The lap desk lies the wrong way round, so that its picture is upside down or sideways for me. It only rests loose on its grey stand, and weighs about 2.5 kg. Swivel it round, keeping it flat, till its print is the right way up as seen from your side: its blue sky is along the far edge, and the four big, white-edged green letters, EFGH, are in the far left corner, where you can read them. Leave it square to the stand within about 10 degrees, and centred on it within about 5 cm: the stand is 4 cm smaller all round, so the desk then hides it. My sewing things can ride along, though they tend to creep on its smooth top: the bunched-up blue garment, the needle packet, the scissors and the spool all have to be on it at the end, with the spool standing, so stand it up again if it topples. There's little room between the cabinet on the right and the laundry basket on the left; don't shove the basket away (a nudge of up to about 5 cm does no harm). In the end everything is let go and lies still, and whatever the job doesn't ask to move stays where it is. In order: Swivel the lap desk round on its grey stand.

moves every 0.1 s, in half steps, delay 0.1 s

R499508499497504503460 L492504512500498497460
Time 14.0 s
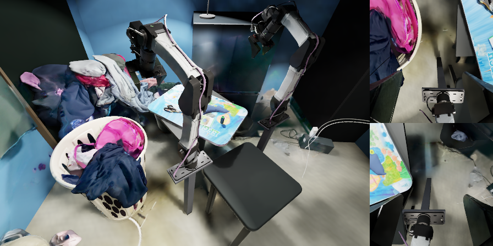C543 R611601514475589539585500553087 L460598416472587542584501554087

R496518496494508505460 L486508526502496493460
R492534494487516509460 L472518550502492487460
R488542489485524513460 L463520569505488485460
R481558485481534520460 L451532598508482479460
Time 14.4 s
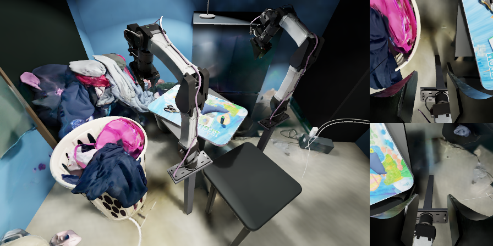C543 R611606514477591535586503550031 L457602419476589538583499556032

R477570480476542524478 L446546619510480475478
R476576479476548527500 L447564629510476472500
R474578483477552529500 L448576628510474472500
R474582483477552529500 L457586620509474471500
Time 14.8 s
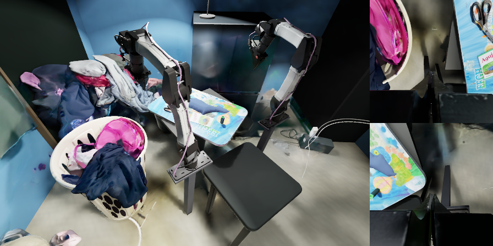C543 R609621510478595524594514531000 L448613436484592535576489564000

R472586484479552527500 L460588617510474472500
R472590484480550526500 L466600609508476474500
R474594486482550525500 L472610603506476473500
R475596485483548523500 L478618595504478475500
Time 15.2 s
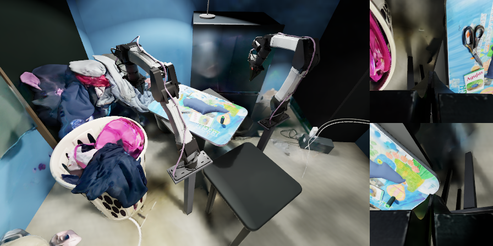C543 R607640505476596514597523504000 L441632451493594532565480573000

R478598485485546522500 L481624590503478476500
R481602485488540519500 L488630576502480479500
R482606486489536518500 L492636569501482480500
R482602489493530517500 L497632554501486483500
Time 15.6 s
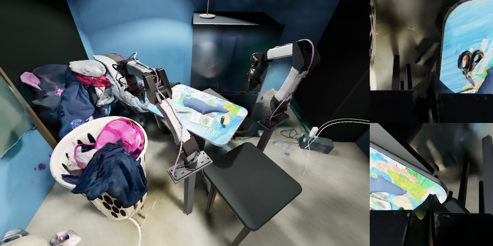C543 R607660499474596508594527481000 L438654462501596529554476580000

R485600492494524514500 L504634543498488483500
R486586496498518513500 L509620527498492486500
R489574499501514510500 L512608519499494487500
R490558504504510510500 L514588512499496490500
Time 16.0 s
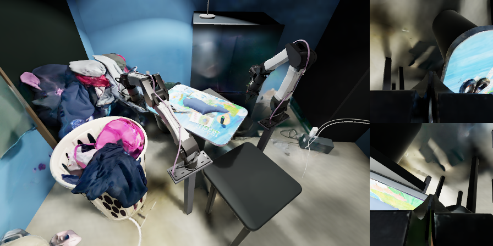C543 R607677494472596505591528470000 L437674467505596527548475584000

R491548505502506509500 L512574511500498492500
R490534507502504509500 L512558508502498493500
R491524505501504507500 L515548505502500493500
R493512501501504507500 L515536505500500492500
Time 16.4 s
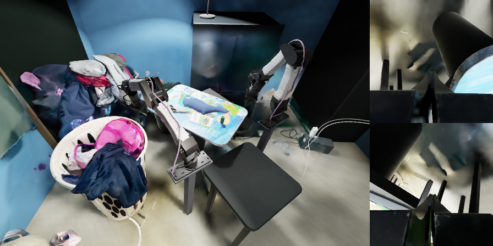C543 R606685494471595508590530468000 L437683467505596526547474585000

R494506497497502506500 L514522506500500494500
R495502494496502504500 L514518504499500493500
R496500493496502504500 L515516502499500493500
R498500491494502505500 L517516501498500491500
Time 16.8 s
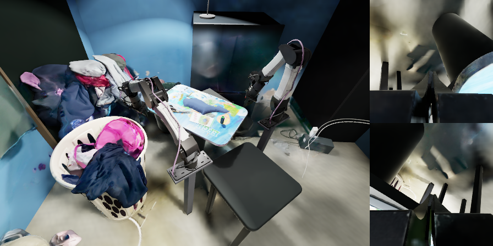C543 R606686495470595510590531468000 L437685468505596527547474584000

R496500490493502504500 L516516499498500491500
R498500489494502503500 L516514499499500493500
R499500490 L513508499
R499500493 L507500499
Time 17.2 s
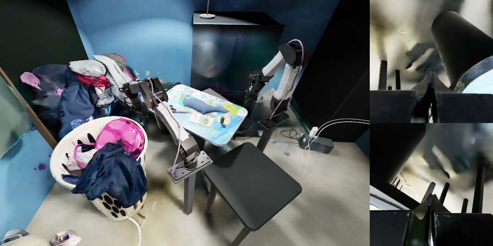C543 R606686495469595510589533467000 L438687468507596527546473585000

R499500496
R499500496
R502500496
hold
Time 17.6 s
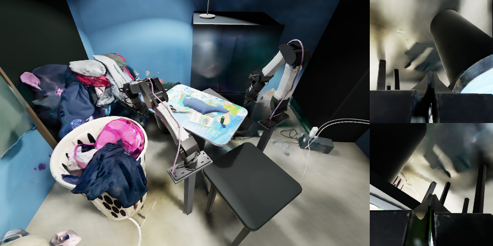C543 R605686495468594509588533467000 L439687468508596527546472584000

R502500496
R502500496
hold
hold
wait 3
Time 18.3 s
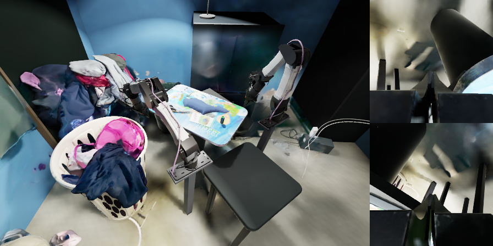C543 R605686495468594509588533467000 L439687468508596527546472585000

hold
hold
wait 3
R495498494497500503500 L503494506506498500500
R491496490493502507500 L505492512511494501500
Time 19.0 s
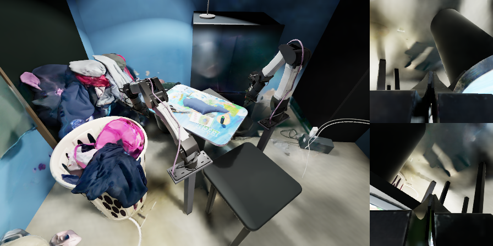C543 R606686494469595508588532467000 L439688468509596527546472585000

R485492481487502509500 L509486519520490501500
R481492476484504512500 L505466533528488504500
R479492476484504512500 L496446547534490507500
R480492478484504512500 L490438555536492508500
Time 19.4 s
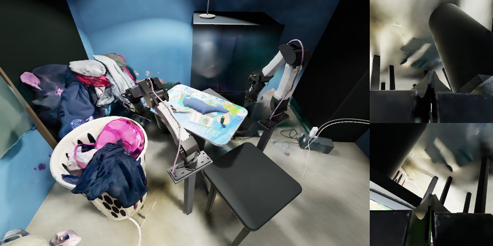C543 R604686492465594504587534464000 L444693465512595528541470586000

R483494481485502511500 L492446553532496506500
R485496481487500509500 L499456547525500504500
R488498484488500505500 L501464540518502502500
R489498485490500504500 L502464536515502502500
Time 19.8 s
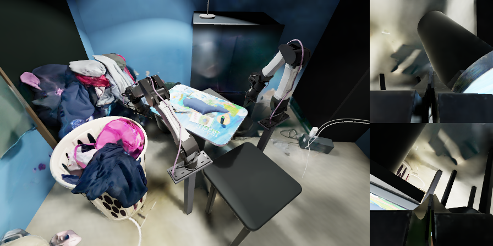C543 R603685490462592500585535462000 L444690469510592538538461584000

R490498482490498504500 L508466536515504502500
R490496480488498505500 L509466540515504502500
R487494471486496505500 L516462545517506501500
R486492464481496506500 L523460549518506500500
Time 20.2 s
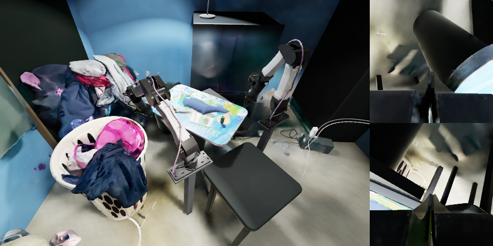C543 R602684488460592497585535461000 L445689471512591540539459582000

R485490454480494507500 L532456560521508497500
R483488440477492510500 L546452572524510494500
R482486430477488510500 L551452583525512491500
R482484417475486511500 L557450596526512490500
R481482407477480513500 L562450611526514490500
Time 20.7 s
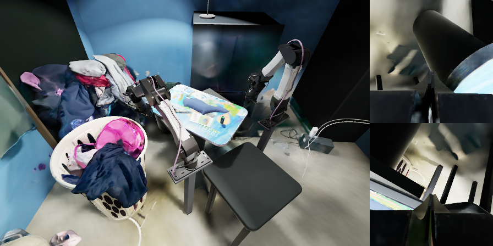C543 R602684487461592496586535462000 L445689472511591540539459582000

R481480404479478516500 L568458617525514486500
R479476414484478518500 L576470611522516483500
R477476415484476518500 L590474615522516477500
R474476418485476519500 L603474626525520477500
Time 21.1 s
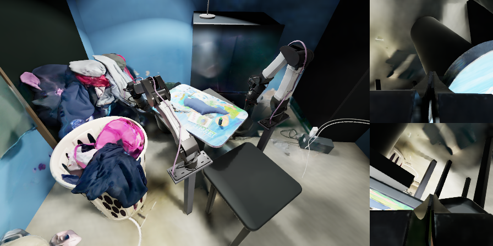C543 R602684479461592492588534468000 L444687479509591542540459582000

R473474422486476518500 L611472626524522476500
R471474432488478519500 L615474606520520474500
R469474442489478521500 L613478586516520472500
R471474453491484519500 L607480568511518471500
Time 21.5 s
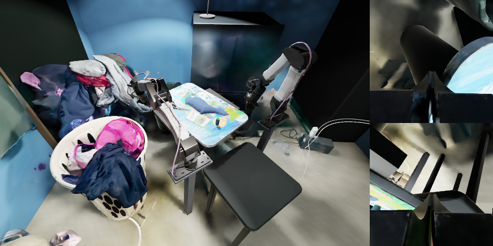C543 R601684471462592487591535479000 L446685493509587548544453577000

R471476459491486519500 L603484558510518472500
R473476467489490518500 L598486546508516474500
R474476475488494516500 L593486537507516475500
R482484489494498511500 L560496521504510483500
